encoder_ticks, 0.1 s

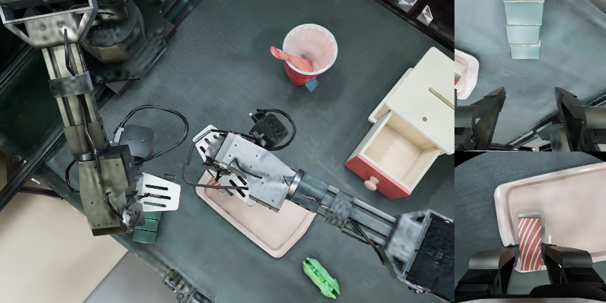R joints 8 52 -48 0 85 112, -95 103 51, 1 -1 -100, -22 -98 0, 26. L joints -42 17 15 8 83 -164, -189 216 76, 38 21 -90, -48 88 0, 64. Camera -189 37 865, 16 11 -98, 61 -80 1
2142,2644,1497,2050,3016,3321,26,1569,2236,2213,2139,2993,187,64

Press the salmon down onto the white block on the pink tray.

2144,2649,1516,2048,2994,3323,0,1555,2307,2125,2131,3017,180,64
